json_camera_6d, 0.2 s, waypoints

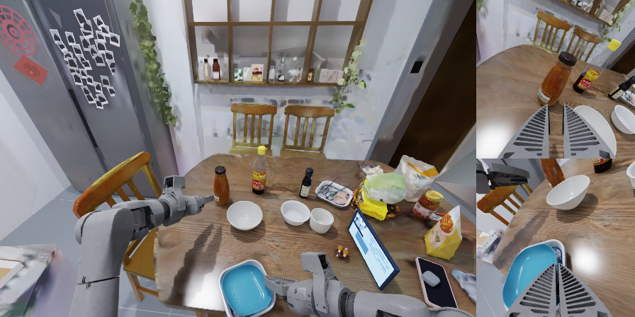R 89 368 580, -57 27 78, 82 17 55, 2. L -116 156 747, 39 5 92, 91 -21 -37, 26. Base. Camera 671, 0 -84 -55
{"right": {"position": [0.089, 0.368, 0.580], "rotation": [-0.011, -0.948, 0.319, 0.820, 0.174, 0.545], "gripper": 0.002}, "left": {"position": [-0.116, 0.156, 0.747], "rotation": [-0.174, -0.976, 0.129, 0.906, -0.210, -0.367], "gripper": 0.026}, "base": [0.000, 0.000, 0.000]}

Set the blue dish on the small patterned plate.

{"right": {"position": [0.088, 0.369, 0.582], "rotation": [-0.010, -0.949, 0.315, 0.819, 0.173, 0.547], "gripper": 0.015}, "left": {"position": [-0.116, 0.156, 0.747], "rotation": [-0.174, -0.976, 0.130, 0.906, -0.210, -0.367], "gripper": 0.026}, "base": [0.000, 0.000, 0.000]}
